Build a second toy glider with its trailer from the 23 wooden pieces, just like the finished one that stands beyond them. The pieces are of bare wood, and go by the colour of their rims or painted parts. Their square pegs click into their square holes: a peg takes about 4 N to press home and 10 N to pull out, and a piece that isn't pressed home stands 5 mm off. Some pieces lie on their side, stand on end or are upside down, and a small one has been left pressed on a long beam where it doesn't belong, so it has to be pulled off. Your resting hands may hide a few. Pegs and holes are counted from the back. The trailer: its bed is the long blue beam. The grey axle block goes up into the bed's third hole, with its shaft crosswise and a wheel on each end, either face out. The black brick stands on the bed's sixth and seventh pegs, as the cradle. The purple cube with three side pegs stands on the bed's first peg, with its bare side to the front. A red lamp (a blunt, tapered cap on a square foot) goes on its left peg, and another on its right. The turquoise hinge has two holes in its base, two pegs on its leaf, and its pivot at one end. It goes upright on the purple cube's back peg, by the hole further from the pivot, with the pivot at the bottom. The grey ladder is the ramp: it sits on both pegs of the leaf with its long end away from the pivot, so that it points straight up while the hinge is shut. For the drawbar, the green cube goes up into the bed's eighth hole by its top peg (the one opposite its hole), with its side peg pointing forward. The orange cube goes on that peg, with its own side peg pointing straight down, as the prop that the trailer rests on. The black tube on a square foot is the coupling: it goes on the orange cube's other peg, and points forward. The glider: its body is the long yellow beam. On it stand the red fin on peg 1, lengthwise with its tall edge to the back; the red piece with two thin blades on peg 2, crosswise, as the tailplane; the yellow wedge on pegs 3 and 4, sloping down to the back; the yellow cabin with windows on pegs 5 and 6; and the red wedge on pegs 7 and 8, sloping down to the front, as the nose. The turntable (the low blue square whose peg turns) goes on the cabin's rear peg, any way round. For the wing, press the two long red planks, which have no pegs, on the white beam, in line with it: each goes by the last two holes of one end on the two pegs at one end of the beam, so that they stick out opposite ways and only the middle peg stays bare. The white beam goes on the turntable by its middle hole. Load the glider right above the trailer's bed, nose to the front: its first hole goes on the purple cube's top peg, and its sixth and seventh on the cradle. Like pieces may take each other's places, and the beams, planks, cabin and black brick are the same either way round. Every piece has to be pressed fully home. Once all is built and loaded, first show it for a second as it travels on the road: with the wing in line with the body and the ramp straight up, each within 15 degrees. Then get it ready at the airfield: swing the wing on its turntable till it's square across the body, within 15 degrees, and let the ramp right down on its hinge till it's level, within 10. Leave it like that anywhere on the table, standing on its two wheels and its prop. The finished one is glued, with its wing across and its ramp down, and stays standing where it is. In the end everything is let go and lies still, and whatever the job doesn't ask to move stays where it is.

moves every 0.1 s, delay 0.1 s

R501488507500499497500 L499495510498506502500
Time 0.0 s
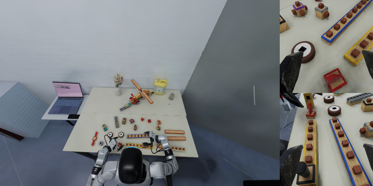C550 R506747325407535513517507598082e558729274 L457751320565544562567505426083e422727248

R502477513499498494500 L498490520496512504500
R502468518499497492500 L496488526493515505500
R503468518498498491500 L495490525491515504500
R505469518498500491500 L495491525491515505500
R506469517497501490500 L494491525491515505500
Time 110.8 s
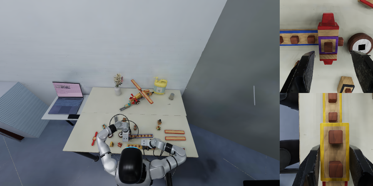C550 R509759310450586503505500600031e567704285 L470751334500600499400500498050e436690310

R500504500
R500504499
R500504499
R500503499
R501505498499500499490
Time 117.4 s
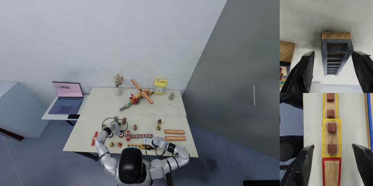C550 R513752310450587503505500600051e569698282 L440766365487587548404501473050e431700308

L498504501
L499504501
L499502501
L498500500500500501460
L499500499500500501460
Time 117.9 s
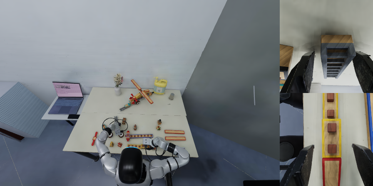C550 R513752310450587503505500600051e569698282 L440767366487587548404501473036e431701308

L499500499500500501464
L499500499500500500470
L498500499500500500470
L498500499500500500470
hold
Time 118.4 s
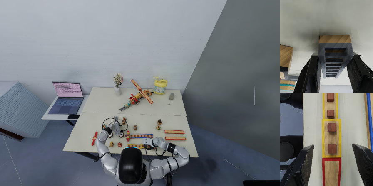C550 R513752310450587503505500600051e569698282 L440767366487587548404500473031e431701308

hold
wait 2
L500494500
L500488500
L501478500
L502471501
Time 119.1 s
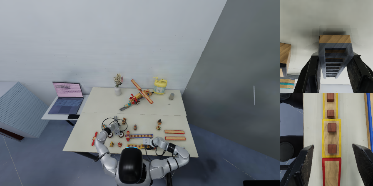C550 R513752310450587503505500600051e569698282 L438764365486586548404499473031e429699307

L492476497500496499490
L481484492500493499490
L472489489500491499490
L472489489500490498490
L472489490500490498490
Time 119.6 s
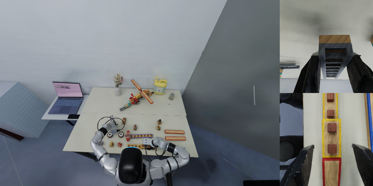C550 R513752310450587503505500600051e569698282 L428756362480586547407498464031e424694303

L472489490500490498490
L471488490501490498490
L473489491501491498490
L482492494501494499490
L486493496501495499490
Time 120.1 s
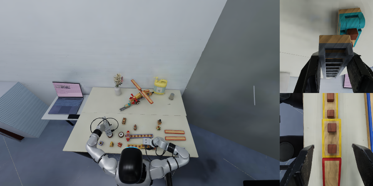C550 R513752310450587503505500600051e569698282 L414752358474586543413498451031e419692298

L487493497501495498490
L486493496501495498490
L488495497501495499490
L491496498500496499490
L496500500
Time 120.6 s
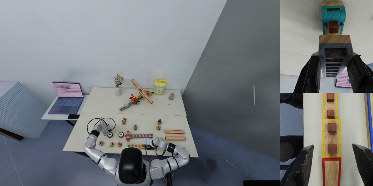C550 R513752310450587503505500600051e569698282 L409751357472586542415499447031e418691296

L499504500
L502507501
L503509502
L503508502
L501505502
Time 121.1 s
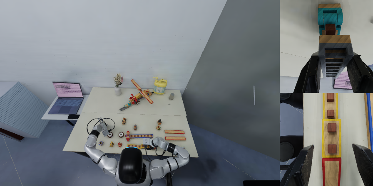C550 R513752310450587503505500600051e569698282 L409753356472587541416499446031e418692297

L501502501
hold
L502501501
hold
hold
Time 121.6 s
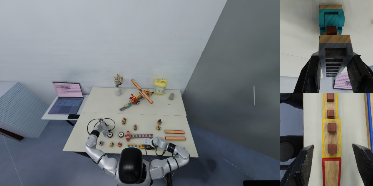C550 R513752310450587503505500600051e569698282 L409754357472587541416499445031e419692297

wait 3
L501503501
L501506501501500499490
L501505501
L500503501
L501502500
L501502500
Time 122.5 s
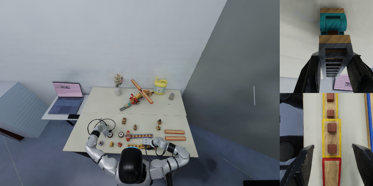C550 R513752310450587503505500600051e569698282 L409756357473587542416500445031e419693297

hold
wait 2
L500501500
L500502500500502501490
L500503500
L499503500
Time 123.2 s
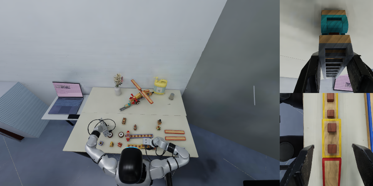C550 R513752310450587503505500600051e569698282 L409756357473586543416501446031e419693297

L500504499
L500503500
L499502500
L499503500
L499504498499500500490
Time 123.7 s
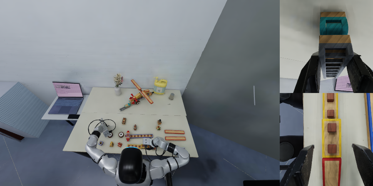C550 R513752310450587503505500600051e569698282 L410757357474586543416501446031e419694297

L499506496498500500490
L500509494497500500490
L501511493496501500490
L501510493496501500490
L501512492495501500490
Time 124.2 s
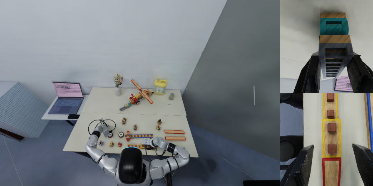C550 R513752310450587503505500600051e569698282 L410758357474586543416501446031e419694298

L501514491495501500490
L502515490495501500490
L502515489495501500490
L500500500500500500490
hold
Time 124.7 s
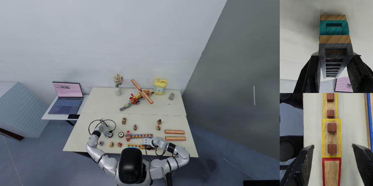C550 R513752310450587503505500600051e569698282 L410759357473587542416500446031e419695298

hold
hold
L500501499499500500521
L500501499499500500521
L500501499500500500518
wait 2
